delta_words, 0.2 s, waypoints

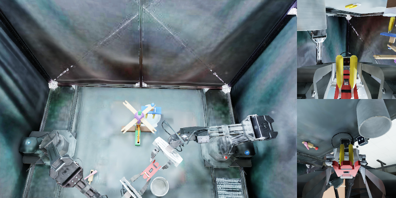R 71 997 136, -47 75 -47, 70 0 -71, 43. L 25 1069 89, 71 -2 70, -70 1 71, 34. Camera 1228, 3 90 43, 100 -3 0

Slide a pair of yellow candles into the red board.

R right 0 close 43 L down 3 near 1 tipright 1 close 34
